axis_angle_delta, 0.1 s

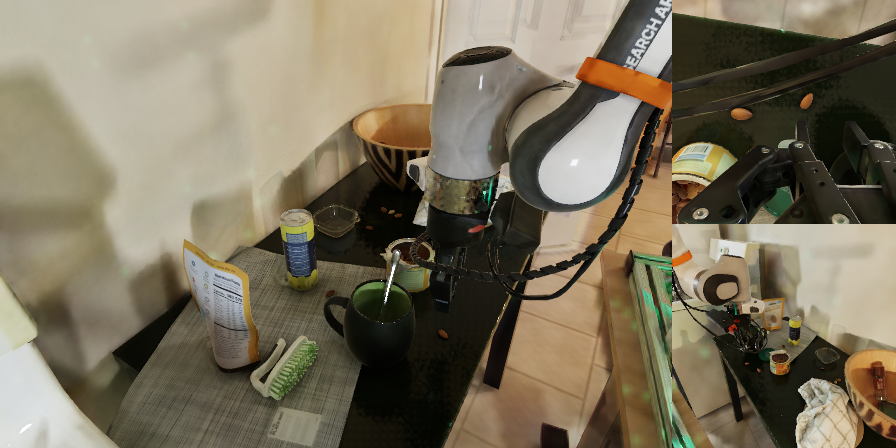R 372 76 87, 0 1 -100, 1 100 1, 32. Camera 302 575 540, 37 -75 -55, -91 -41 -5

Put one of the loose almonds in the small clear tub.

position: 0.0 -0.4 -2.1; rotation: -0.17 0.32 0.93 1.1; gripper: 3.2
